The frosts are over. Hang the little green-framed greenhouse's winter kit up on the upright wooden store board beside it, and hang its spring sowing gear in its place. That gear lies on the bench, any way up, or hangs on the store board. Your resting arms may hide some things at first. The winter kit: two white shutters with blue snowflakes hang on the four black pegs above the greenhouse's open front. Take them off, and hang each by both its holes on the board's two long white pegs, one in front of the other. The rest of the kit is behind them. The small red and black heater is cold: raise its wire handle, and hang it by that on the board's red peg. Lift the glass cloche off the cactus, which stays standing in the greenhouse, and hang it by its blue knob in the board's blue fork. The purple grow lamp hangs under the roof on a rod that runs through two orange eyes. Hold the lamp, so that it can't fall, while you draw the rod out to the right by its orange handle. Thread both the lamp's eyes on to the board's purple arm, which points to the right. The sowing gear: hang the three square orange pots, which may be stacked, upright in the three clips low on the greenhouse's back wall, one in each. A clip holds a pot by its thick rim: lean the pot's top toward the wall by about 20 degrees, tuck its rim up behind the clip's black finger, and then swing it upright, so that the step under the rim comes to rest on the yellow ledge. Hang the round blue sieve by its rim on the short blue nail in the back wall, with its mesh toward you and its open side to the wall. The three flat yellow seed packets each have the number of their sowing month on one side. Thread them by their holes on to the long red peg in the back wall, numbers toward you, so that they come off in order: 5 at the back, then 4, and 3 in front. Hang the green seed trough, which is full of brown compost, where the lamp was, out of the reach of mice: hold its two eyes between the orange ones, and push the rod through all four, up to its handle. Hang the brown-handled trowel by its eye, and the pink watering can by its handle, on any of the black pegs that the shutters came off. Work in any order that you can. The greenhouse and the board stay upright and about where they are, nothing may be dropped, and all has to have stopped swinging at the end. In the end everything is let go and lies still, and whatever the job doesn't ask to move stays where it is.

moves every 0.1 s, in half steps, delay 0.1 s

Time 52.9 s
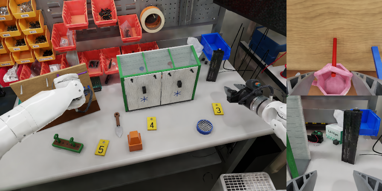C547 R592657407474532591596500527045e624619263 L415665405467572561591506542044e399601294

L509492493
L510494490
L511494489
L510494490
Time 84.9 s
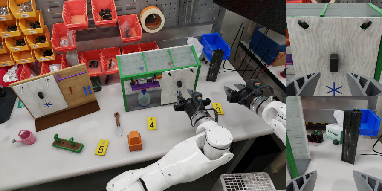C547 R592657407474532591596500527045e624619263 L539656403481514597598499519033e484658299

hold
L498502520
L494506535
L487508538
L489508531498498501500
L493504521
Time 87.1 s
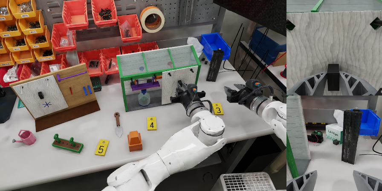C547 R592657407474532591596500527045e624619263 L537657415481514597598500519014e485653302

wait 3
L500494497500500503490
L499488496499500506490
L503488485
L507488474
L512494463
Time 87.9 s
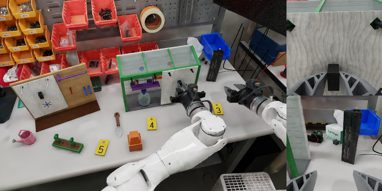C547 R592657407474532591596500527045e624619263 L537656413480514597598503519014e485654302

L511492459
R469500506497498510500 L485492458500502497490
R439498510496496521500 L457490462498504494490
R423500512496494524500 L444492465499502493490
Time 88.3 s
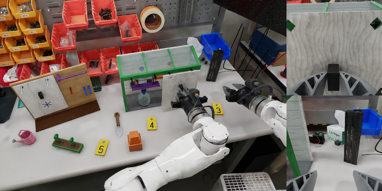C547 R589657408472532591596506527045e624619264 L535656405481515597598502518014e481659300

R427504511496494524500 L441488470500502490490
R429506510495494522500 L436492474498504491490
R429506510495494522500 L430492476498502491490e452548464
R452506507498496514500 L454492483e480538462
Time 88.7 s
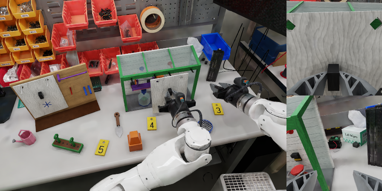C547 R575656411464528589592523530045e623616270 L523655400484518597599498516014e468667297

R454508506498496514500 L454494483499500493490
R444508506496496521500 L440492481498500494490
R432508508495494522500 L427494481498500494490
R455510505496494514500 L452492487e488530459
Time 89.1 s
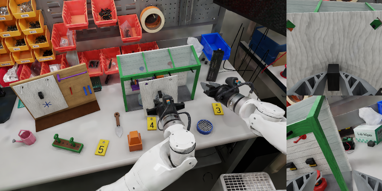C547 R564656412458524588588536532045e622615276 L512655396485520597599495516014e462674291

R455508505497494515493 L453492489501500494490e497530451
R451508508496496521493 L441496483498500491490
R437512507495494522500 L421490484499498493490
R457510503496496514500 L450494488
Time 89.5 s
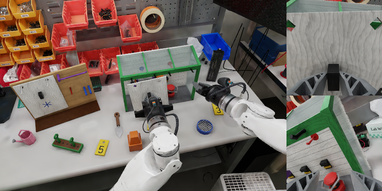C547 R555657414452520586581548534039e620614281 L501654393487521597598491515014e457679283

R458508505497496515500 L451492490499498496490e494516469
R452506507498496520500 L440494489e489518463
R441512506497494522500 L422492488498496494490
R460510501497496515500 L447492491
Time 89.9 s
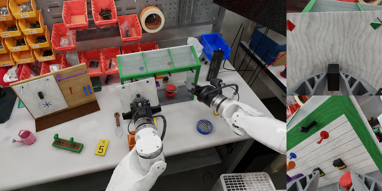C547 R545657415448514584573559535039e617614287 L489654391487523596598489516014e452682277

R464512500496496514500 L448492492
R460506504496494521500 L440494491500498497490
R450510504496492524500 L421492491
R468512502497496515500 L449494494
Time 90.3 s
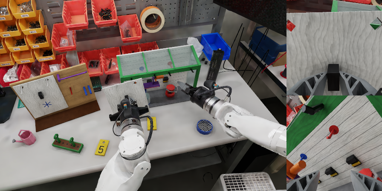C547 R537658415443509582563569536039e615616292 L478653389486524596598488517014e446683273

R472512499497496515500 L448494495500496500490
R472508499498496520500 L439496494
R464512500497494522500 L421492494500494497490
R476512499497496515500 L445494495
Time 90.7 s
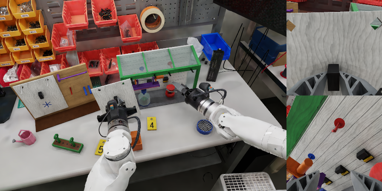C547 R531659416440502580551577537039e612618296 L466653388485524596597488519014e440683270

R482510499497496515500 L449494497500496500490e455490495
R483502498496496521500 L439496497501496502490e440486491
R479506496495494522500 L416488497502492503490
R485506497497496515500 L449494497
